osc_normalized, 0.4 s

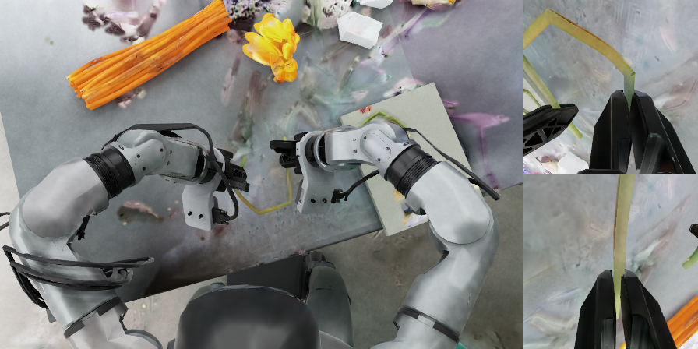R 286 -28 58, 2 43 -90, -7 90 43, 3. L 255 46 61, 0 -45 -89, 20 88 -44, 3. Camera 151 1 871, 13 1 -99, 4 -100 -1

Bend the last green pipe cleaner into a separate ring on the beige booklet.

[-0.007, 0.030, 0.004, 0.009, -0.027, 0.403, 1.00, -0.010, -0.035, 0.005, -0.015, -0.013, -0.374, 1.00]
